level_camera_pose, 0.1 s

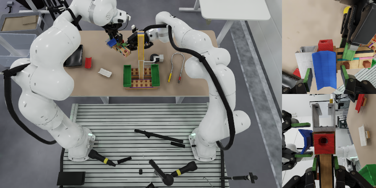R -115 854 719, -87 -1 -49, -1 100 -1, 32. L -171 815 734, 0 100 -1, 71 0 -71, 60. Camera 1043, -1 91 41, 100 1 0
R471713430413499451499600499032 L457704434500600499571500429060

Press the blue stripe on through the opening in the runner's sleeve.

R471714429413500450500600499001 L457703434500600500571500429060
